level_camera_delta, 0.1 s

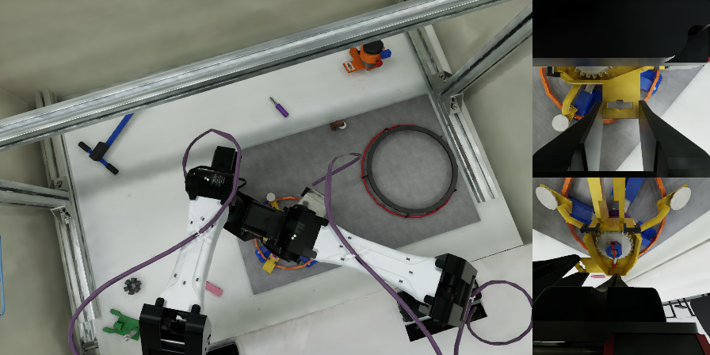R 34 844 -5, 0 100 -1, 85 -1 -53, 0. L -18 853 47, 28 94 -17, -53 0 -85, 37. Camera 956, 0 98 19, 100 0 0

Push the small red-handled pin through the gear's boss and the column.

R501508511501500500500 L500500500500500500463
